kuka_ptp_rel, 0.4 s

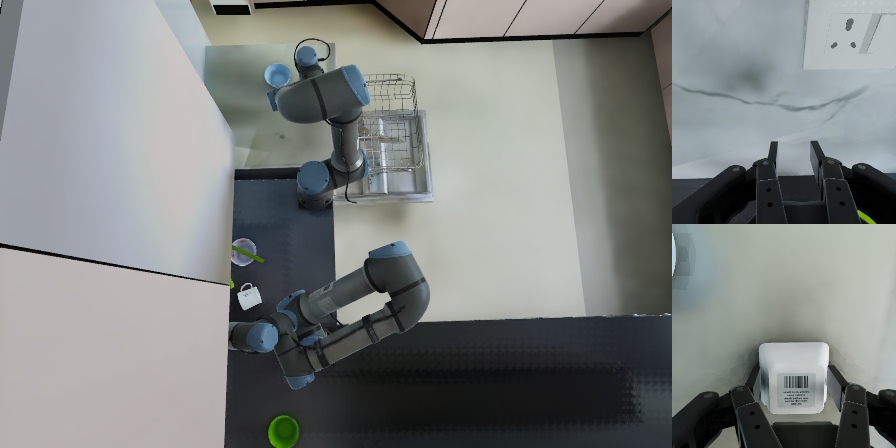R joints -160 -101 -134 -34 91 13, 18 -730 841, 1 -1 -100, -99 -11 -1, 63. L joints -65 -36 -150 -28 68 13, 374 222 1161, 85 -2 -52, -2 -100 2, 32. Camera -76 141 2418, 0 -20 -98, -100 2 0

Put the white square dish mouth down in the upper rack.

R: PTP_REL {A1 -0.07, A2 -0.01, A3 0.10, A4 -0.01, A5 0.04, A6 -0.07}
R: GRIP(22.9)
L: GRIP(32.3)
